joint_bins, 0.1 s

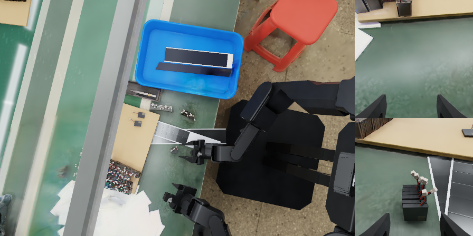R joints -25 3 74 -78 -37 -59 7, 451 62 31, 91 16 -37, 17 -99 -1, 45. L joints 42 -48 -72 109 65 47 -37, 458 215 105, 62 -13 -77, -19 -98 1, 45. Camera 481 -10 1133, 2 -5 -100, -98 -21 0

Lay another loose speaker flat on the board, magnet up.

128 128 127 129 128 129 127 116 128 128 128 128 128 128 128 114
